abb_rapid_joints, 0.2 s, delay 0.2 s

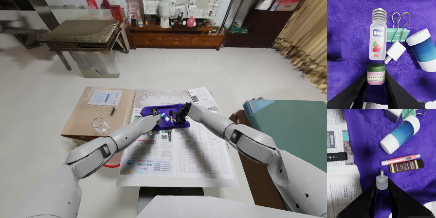R joints -45 -18 73 46 -1 -16 51, 635 -48 45, 2 35 -94, 100 -5 0, 23. L joints 36 27 -70 -65 97 27 -45, 619 136 35, 34 3 -94, 10 -100 0, 35. Torso joints -429. Base. Camera 160 63 915, 56 0 -83, 1 -100 0
T_ROB_R: MoveAbsJ [-44.8,-18.3,72.7,46.2,-0.6,-16.2,50.7], vmax, fine, tool0;
T_ROB_R: g_MoveTo 23.3;
T_ROB_L: MoveAbsJ [36.3,27.3,-69.8,-65.1,96.6,27.4,-45.0], vmax, fine, tool0;
T_ROB_L: g_MoveTo 34.5;
Set_torso [-429.3];
Set_base [0.0,0.0,0.0];

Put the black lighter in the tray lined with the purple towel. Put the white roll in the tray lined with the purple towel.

T_ROB_R: MoveAbsJ [-44.7,-20.8,72.4,50.5,-0.7,-19.6,51.2], vmax, fine, tool0;
T_ROB_R: g_MoveTo 34.0;
T_ROB_L: MoveAbsJ [36.3,28.7,-69.4,-68.0,97.3,28.4,-46.4], vmax, fine, tool0;
T_ROB_L: g_MoveTo 56.4;
